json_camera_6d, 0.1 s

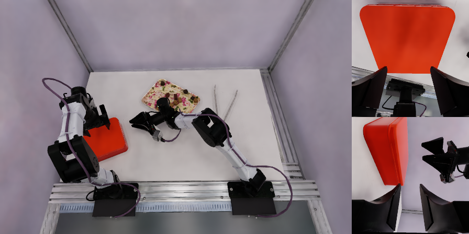R -213 37 988, -88 45 -16, -8 -48 -87, 40. L -366 62 930, -6 34 94, 92 -35 19, 88. Camera 966, -2 -50 -87
{"right": {"position": [-0.213, 0.037, 0.988], "rotation": [0.471, 0.753, -0.460, -0.085, -0.480, -0.873], "gripper": 0.040}, "left": {"position": [-0.366, 0.062, 0.930], "rotation": [-0.394, -0.873, 0.288, 0.917, -0.352, 0.188], "gripper": 0.088}}

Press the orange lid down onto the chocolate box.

{"right": {"position": [-0.213, 0.037, 0.988], "rotation": [0.471, 0.753, -0.460, -0.085, -0.480, -0.873], "gripper": 0.040}, "left": {"position": [-0.365, 0.059, 0.923], "rotation": [-0.396, -0.873, 0.286, 0.917, -0.356, 0.183], "gripper": 0.090}}
